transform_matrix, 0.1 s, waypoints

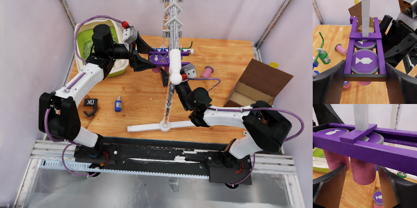R 310 -4 280, 83 47 30, 48 -88 1, 53. L 310 63 332, 5 -100 0, -100 -5 0, 64. Camera -193 27 921, 46 2 -89, 6 -100 1
right matrix: -0.265 0.483 0.834 0.310 -0.132 -0.875 0.465 -0.004 0.955 0.013 0.296 0.280; gripper: 0.053
left matrix: 0.005 -0.999 0.051 0.310 -0.002 -0.051 -0.999 0.063 1.000 0.005 -0.002 0.332; gripper: 0.064

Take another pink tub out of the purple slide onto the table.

right matrix: -0.265 0.483 0.834 0.310 -0.135 -0.876 0.464 -0.003 0.955 0.010 0.297 0.280; gripper: 0.024
left matrix: 0.011 -0.998 0.059 0.310 -0.005 -0.059 -0.998 0.064 1.000 0.010 -0.006 0.333; gripper: 0.048
